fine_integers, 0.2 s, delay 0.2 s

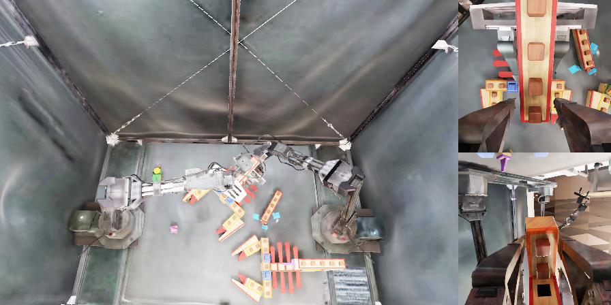R 123 -20 194, -67 65 -35, -70 -71 2, 30. L 106 -4 251, 23 -21 -95, -69 -72 -1, 46. Camera -220 17 1235, 43 -1 -90, 2 -100 2
12293,-1969,19375,-21120,8780,14716,3035,10618,-416,25141,27783,-11252,4535,4614

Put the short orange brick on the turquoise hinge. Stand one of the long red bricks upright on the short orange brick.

12352,-1792,19658,-20992,8796,14775,0,10482,-179,25477,27819,-11255,4496,4708
